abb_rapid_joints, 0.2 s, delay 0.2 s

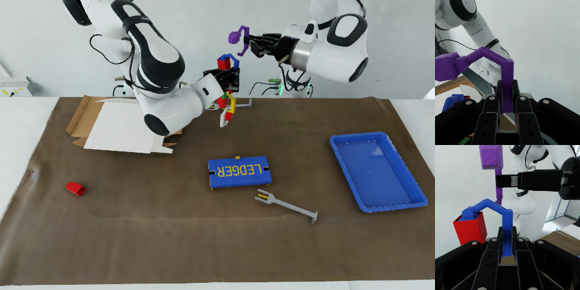R joints -9 24 38 -92 61 77 -121, 377 36 344, -78 62 -13, 60 79 12, 14. L joints -32 -13 14 -123 -69 71 119, 293 81 403, -62 -77 -15, -77 64 -8, 14. Camera 1041 -46 876, -58 3 -82, 2 100 2
T_ROB_R: MoveAbsJ [-9.2,23.6,38.2,-92.0,60.7,76.9,-121.0], vmax, fine, tool0;
T_ROB_R: g_MoveTo 14.0;
T_ROB_L: MoveAbsJ [-32.0,-13.5,13.8,-122.8,-69.5,71.1,119.1], vmax, fine, tool0;
T_ROB_L: g_MoveTo 13.8;

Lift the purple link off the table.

T_ROB_R: g_MoveTo 0.2;
T_ROB_L: MoveAbsJ [-32.5,-14.5,13.7,-123.4,-70.9,70.5,120.6], vmax, fine, tool0;
T_ROB_L: g_MoveTo 0.0;
